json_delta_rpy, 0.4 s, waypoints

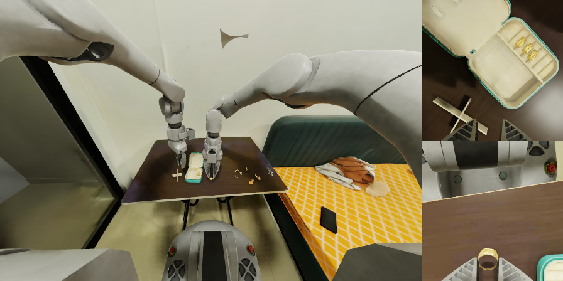R 341 6 66, -13 3 -99, 9 100 2, 16. L 375 173 114, 1 1 -100, -74 -67 -1, 20. Base. Camera -120 22 580, 85 -2 -52, -2 -100 1

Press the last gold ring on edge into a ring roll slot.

{"right": {"position": {"x": 0.8, "y": 2.3, "z": -2.9}, "rotation": {"roll": 0.7, "pitch": 7.5, "yaw": -30.2}, "grip": 0.08}, "left": {"position": {"x": -0.1, "y": 0.1, "z": 0.2}, "rotation": {"roll": 0.0, "pitch": 0.1, "yaw": 0.0}, "grip": 0.18}, "base": {"forward": -0.1, "left": -0.1, "turn_left": 0.0}}
